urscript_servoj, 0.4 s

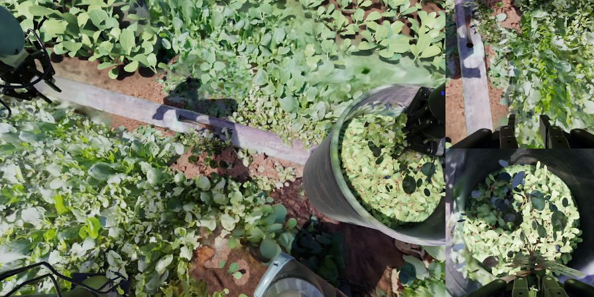R joints 56 -110 106 -86 -90 -114, 367 -387 691, 0 1 -100, -99 17 0, 14. L joints 94 -80 93 -98 -99 -61, 529 430 595, -7 -16 -99, -91 42 0, 33. Camera 166 -50 1135, 37 3 -93, 3 -100 -2
servoj([0.9830, -1.9115, 1.8488, -1.5096, -1.5658, -1.9834]) # right
rq_move(214) # right
servoj([1.6347, -1.3891, 1.6185, -1.7187, -1.7278, -1.0601]) # left
rq_move(157) # left

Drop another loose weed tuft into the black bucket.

servoj([0.9791, -1.9123, 1.8521, -1.5125, -1.5689, -1.9860]) # right
rq_move(242) # right
rq_move(159) # left
